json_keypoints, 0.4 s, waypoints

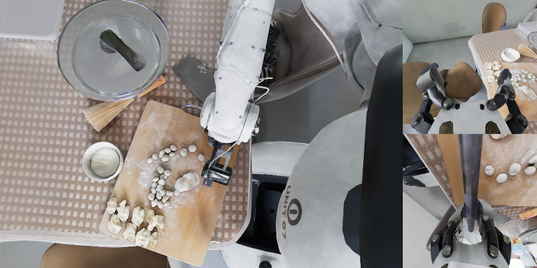R 223 -166 57, 0 0 -100, 99 -16 0, 24. L 357 247 209, 96 -14 -24, -15 -99 0, 120. Camera 252 6 910, 3 -20 -98, -99 -15 0
{"right": {"points": [223.3, -166.1, 177.2, 201.6, -162.0, 57.2, 244.9, -169.1, 57.2]}, "left": {"points": [242.0, 264.0, 238.3, 346.7, 177.4, 208.9, 367.5, 316.1, 209.1]}}

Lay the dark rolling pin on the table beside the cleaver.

{"right": {"points": [243.2, -293.7, 177.2, 226.8, -291.1, 57.2, 259.8, -296.9, 57.2]}}
